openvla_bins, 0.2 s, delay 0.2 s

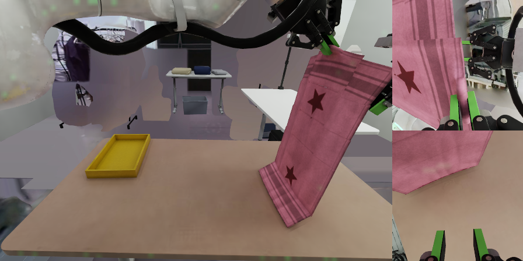R 501 -66 492, -46 71 54, 34 -42 84, 35. L 323 -204 425, 74 60 30, 67 -67 -33, 12. Camera 498, 2 -89 -45

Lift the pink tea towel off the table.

128 128 128 128 128 128 104 105 119 123 128 124 135 0
